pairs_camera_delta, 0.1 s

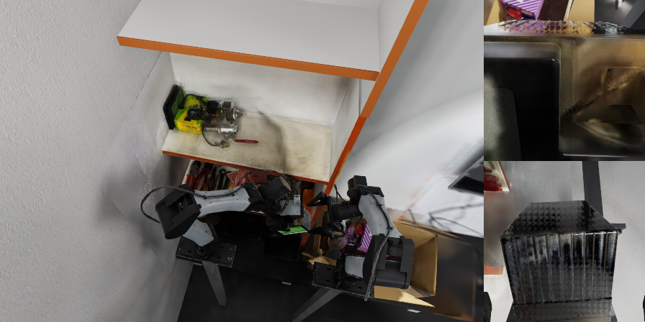R 242 198 1099, -80 29 53, -6 83 -56, 98. L 163 211 1137, 59 48 65, -8 83 -55, 72. Camera 1059, 0 -54 -84

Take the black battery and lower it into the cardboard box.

R: position x=-19 y=-2 z=+17 rotation rx=+1.0 ry=+0.9 rz=+2.2 | L: rotation rx=+0.0 ry=+0.0 rz=-0.1 grip=-42
